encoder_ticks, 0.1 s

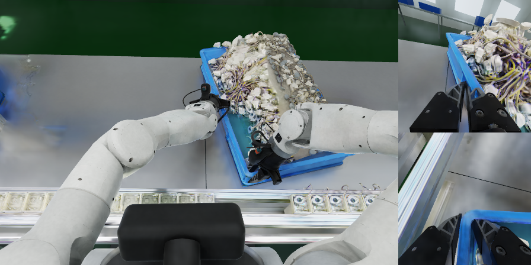R joints -148 44 111 -101 48 -7 45, 336 -201 74, -18 38 -91, 95 31 -6, 17. L joints 13 -101 45 -35 -146 -13 18, 675 -98 64, 83 -27 -48, -16 -95 26, 0. Camera -5 -6 850, 55 -3 -84, -1 -100 3
362,2548,3316,902,2591,1965,2555,17,2199,902,2555,1644,391,1896,2254,0

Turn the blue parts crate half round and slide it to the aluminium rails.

370,2556,3301,892,2579,1974,2573,13,2200,884,2547,1636,394,1890,2226,0
